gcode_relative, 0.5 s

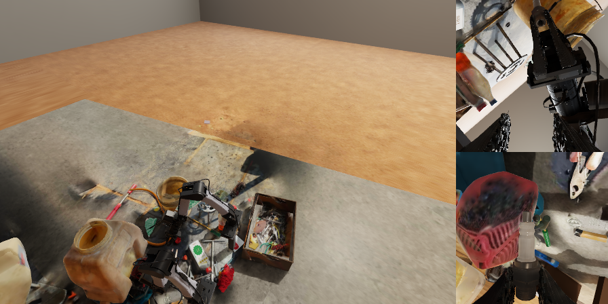R 354 -5 235, 20 64 -74, -86 -24 -45, 19. L 269 93 314, 30 -88 -36, 73 -3 68, 33. Camera -241 499 1572, 27 -72 -64, -94 -35 0

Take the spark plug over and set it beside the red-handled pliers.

T1 G91 G1 X23.3 Y8.1 Z-64.7 A-18.1 B7.4 C-4.4 S0.0
T2 G91 G1 X-0.9 Y1.2 Z1.6 A-0.1 B0.0 C-0.2 S33.6
